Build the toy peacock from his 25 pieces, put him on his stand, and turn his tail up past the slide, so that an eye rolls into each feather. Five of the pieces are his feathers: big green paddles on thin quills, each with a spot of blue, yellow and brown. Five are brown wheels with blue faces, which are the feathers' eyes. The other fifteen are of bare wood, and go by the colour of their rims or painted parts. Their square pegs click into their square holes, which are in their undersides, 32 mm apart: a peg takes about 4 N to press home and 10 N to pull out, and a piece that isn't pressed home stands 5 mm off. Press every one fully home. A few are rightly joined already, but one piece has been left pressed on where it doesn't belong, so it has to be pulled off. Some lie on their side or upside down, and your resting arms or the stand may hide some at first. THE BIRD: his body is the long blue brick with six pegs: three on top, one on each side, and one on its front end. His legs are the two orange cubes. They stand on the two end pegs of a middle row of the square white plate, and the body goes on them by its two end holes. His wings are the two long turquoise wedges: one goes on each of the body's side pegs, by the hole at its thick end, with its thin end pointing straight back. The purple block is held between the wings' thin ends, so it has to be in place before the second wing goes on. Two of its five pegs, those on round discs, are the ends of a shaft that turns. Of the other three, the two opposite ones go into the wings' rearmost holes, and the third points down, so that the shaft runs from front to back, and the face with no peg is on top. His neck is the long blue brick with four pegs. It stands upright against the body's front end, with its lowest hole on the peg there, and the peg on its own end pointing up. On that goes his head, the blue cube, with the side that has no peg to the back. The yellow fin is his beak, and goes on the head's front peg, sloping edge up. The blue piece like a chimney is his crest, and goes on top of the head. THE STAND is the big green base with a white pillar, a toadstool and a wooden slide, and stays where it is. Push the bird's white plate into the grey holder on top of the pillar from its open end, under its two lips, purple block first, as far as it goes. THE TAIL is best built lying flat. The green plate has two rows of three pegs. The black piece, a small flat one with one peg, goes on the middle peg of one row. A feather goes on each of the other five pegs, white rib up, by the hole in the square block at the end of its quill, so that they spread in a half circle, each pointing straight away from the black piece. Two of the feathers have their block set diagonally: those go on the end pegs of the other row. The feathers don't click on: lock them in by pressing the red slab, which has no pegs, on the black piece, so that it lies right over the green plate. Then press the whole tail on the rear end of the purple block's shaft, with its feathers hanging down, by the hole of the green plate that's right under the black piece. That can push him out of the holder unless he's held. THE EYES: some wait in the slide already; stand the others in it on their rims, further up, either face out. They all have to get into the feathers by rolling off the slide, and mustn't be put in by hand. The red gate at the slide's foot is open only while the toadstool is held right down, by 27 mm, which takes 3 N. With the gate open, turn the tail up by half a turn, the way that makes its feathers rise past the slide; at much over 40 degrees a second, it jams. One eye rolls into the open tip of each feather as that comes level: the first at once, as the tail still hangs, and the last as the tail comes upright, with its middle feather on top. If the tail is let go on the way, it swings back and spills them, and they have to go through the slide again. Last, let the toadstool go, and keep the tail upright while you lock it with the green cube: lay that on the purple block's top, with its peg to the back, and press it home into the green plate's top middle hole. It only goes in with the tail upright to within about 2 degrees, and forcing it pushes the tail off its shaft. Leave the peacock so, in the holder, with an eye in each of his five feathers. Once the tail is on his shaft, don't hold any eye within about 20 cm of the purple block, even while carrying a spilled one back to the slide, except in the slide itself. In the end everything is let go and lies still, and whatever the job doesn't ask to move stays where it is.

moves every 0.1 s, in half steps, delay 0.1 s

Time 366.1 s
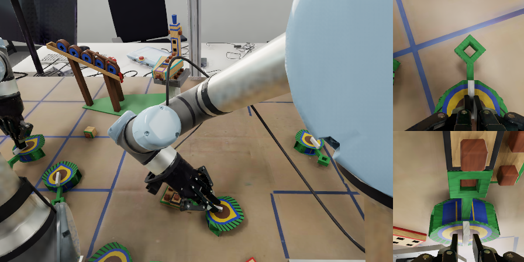C542 R510634325569569477532500595021 L356628376492597476406500534007

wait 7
R494492502
R486486506
R480478508
R476474508
R480480506
R486486504
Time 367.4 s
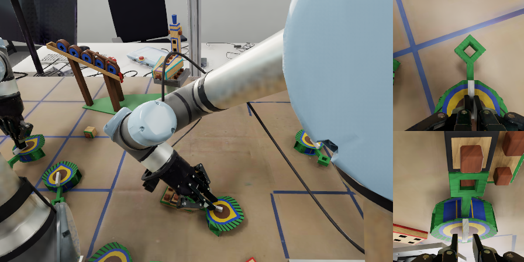C542 R508632326569569477532500595021 L356628376492597476406500534007

R492492504
R496496502
hold
hold
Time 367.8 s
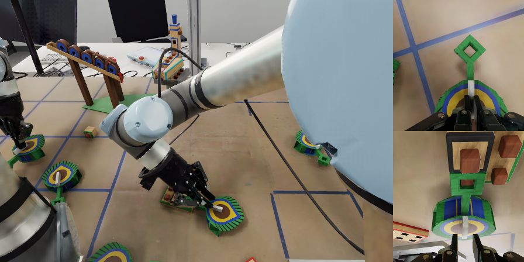C542 R507631326569569477532500595021 L356628376492597476406500534007

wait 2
R498500500502502502500
R492500498506508502500
R482500494512514506500
R470498490520524508500
R456496486526536512500
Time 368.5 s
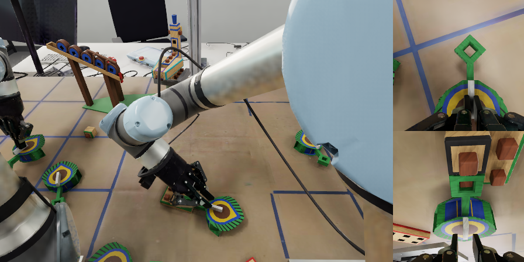C542 R505631326566571476538496593021 L356628376492597476406500534007

R444494483532546514500
R430492481538556518500
R418488479540564520500
R406484477542574522500
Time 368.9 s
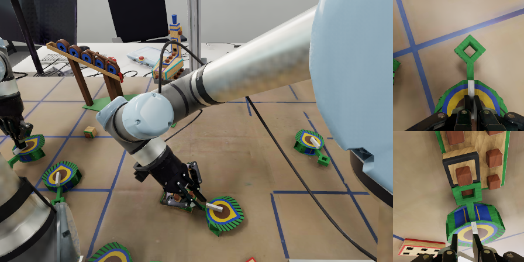C542 R499630324557578474554487583021 L356628376492597476406500534007

R396476477542580524500
R388470475540586526500
R380462475536590528500
R376454475532594528500
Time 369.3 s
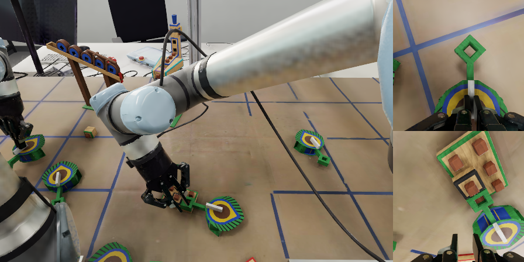C542 R486627321540588473580482557021 L356628376492597476406500534007

R374446473528594528500
R374440473522594528500
R376434473516592528500
R382428475510588528500
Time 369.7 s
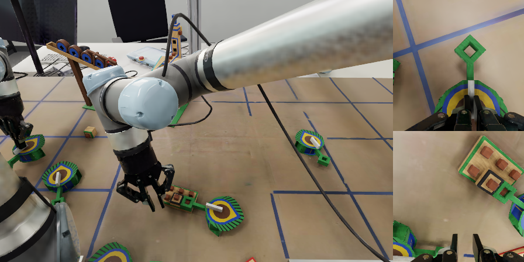C542 R470621318518594472597487520021 L356628376492597476406500534007

R388424475506584528500
R396424475502578526500
R406426477498570524500
R420432477496562522500
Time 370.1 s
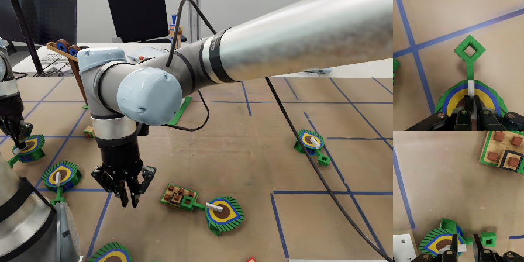C542 R457613316497596472599498485021 L356628376492597476406500534007

R434438479494552518500
R448450483494540514500
R464462486496528510500
R476476492498518506500
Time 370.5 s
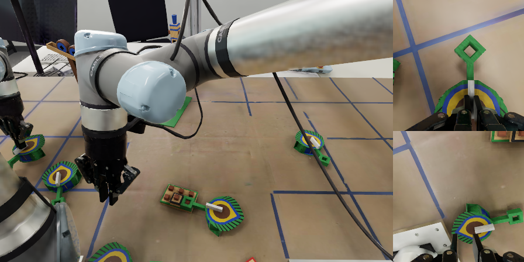C542 R449606313484595472593505465021 L356628376492597476406500534007

R486486494498510504500
R494492498
R498496498
hold
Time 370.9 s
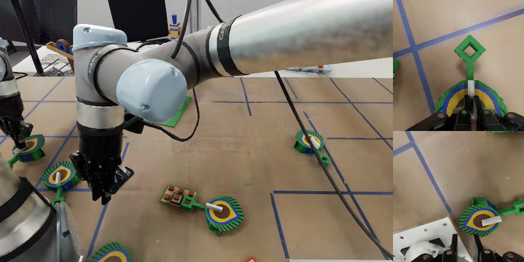C542 R447604313482594472592506461021 L356628376492597476406500534007

hold
R500502500500502500500
R500510500502508500500
R498522500502516502500
R496538498502526504500
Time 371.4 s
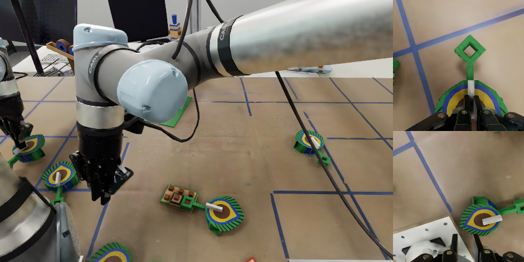C542 R447605313481594472591506459021 L356628376492597476406500534007

R494552496502538504500
R494564492500548506500
R496572486500556508500
R500576480498564512500
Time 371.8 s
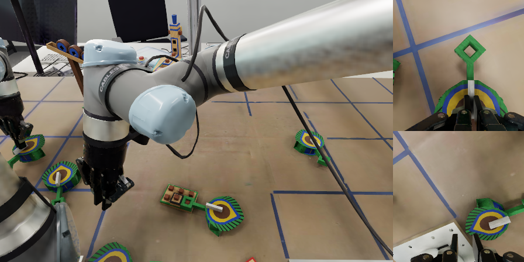C542 R446612312474594478581509442021 L356628376492597476406500534007

R504578474496570514500
R512576466494574516500
R518570460490578520500
R525562452488578522500
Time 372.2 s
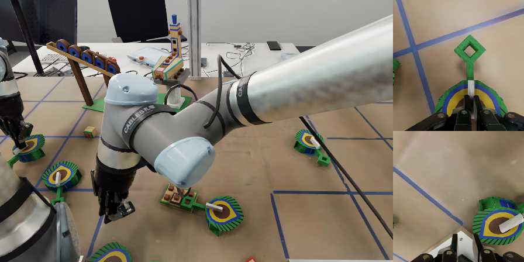C542 R447620309463592485562512423021 L356628376492597476406500534007

R533552446484578524500
R539542442482576524500
R545532439480572526500
R547522437478566526500
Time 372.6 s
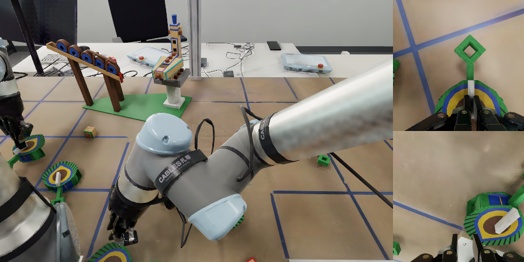C542 R452627302449586494529511405021 L356628376492597476406500534007

R547514439478560524500
R547506441480552522500
R543500448482544520500
R536496456484536516500
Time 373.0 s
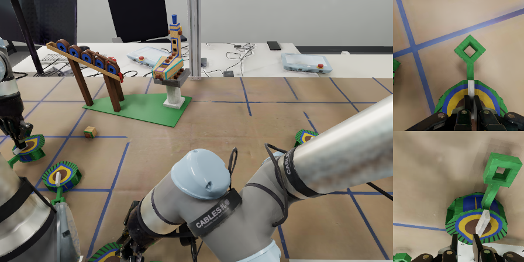C542 R457628296441581500507505400021 L356628376492597476406500534007

R528496468488526512500
R518498478492516508500
R510498488496508504500
R504500494
